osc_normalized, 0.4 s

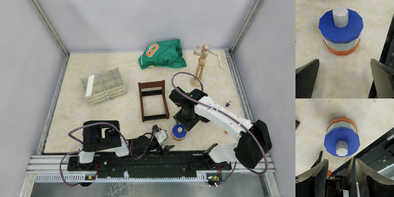R 158 -172 112, 10 -13 -99, -74 -67 1, 46. L 118 -106 37, 43 -88 -19, -90 -44 1, 85. Camera -165 -23 952, 50 2 -87, 0 -100 -3

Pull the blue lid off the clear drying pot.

[0.000, 0.000, 0.000, 0.000, 0.000, 0.000, -0.07, -0.009, -0.002, -0.002, 0.002, 0.001, -0.005, -1.00]
